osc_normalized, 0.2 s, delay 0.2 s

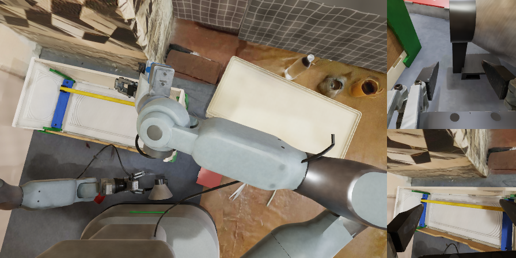R 498 -32 519, 51 36 -78, -5 -89 -45, 101. L 144 11 65, 5 -86 -50, -100 -6 0, 60. Camera 303 -199 1137, 9 2 -100, 0 -100 -2

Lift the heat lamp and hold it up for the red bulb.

[0.000, 0.000, 0.000, 0.000, 0.000, 0.000, -1.00, 0.005, -0.030, -0.019, 0.000, 0.000, 0.000, -0.19]
